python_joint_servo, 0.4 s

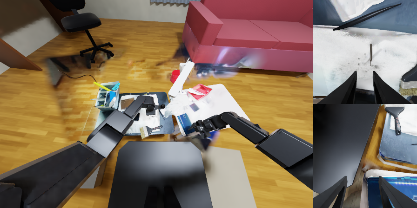R joints -11 45 41 -89 14 69 -10, 335 -206 109, -20 61 -76, 95 30 -1, 53. L joints 25 -6 -34 61 0 -54 -69, 503 69 56, 3 0 -100, -99 -12 -3, 27. Torso joints 220. Base. Camera 218 26 698, 50 0 -87, 0 -100 0
right.servo_j([-0.197, 0.785, 0.719, -1.558, 0.252, 1.202, -0.171])
right.gripper.move(0.053)
left.servo_j([0.430, -0.099, -0.594, 1.062, 0.004, -0.949, -1.206])
left.gripper.move(0.027)
torso.move(0.220)
base.move(0.000, 0.000, 0.000)

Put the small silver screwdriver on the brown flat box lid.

left.servo_j([0.430, -0.086, -0.617, 1.013, -0.032, -0.928, -1.153])
